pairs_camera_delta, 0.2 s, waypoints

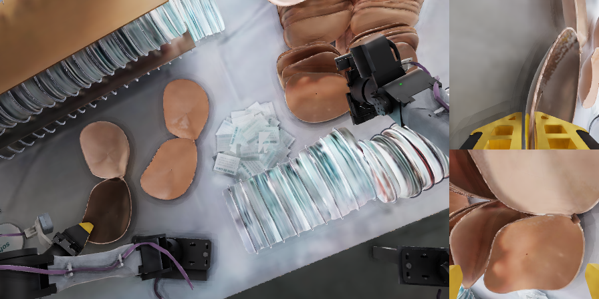R 277 -139 855, -8 -20 98, 34 92 22, 92. L -340 195 949, 50 -57 65, 41 -51 -76, 5. Camera 932, -17 -21 -96

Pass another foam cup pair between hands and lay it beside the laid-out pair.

R: position x=+14 y=-1 z=+5 rotation rx=+0.5 ry=+2.3 rz=+1.4 grip=+1 | L: position x=+6 y=-10 z=-15 rotation rx=+2.1 ry=+5.4 rz=-2.7 grip=-5
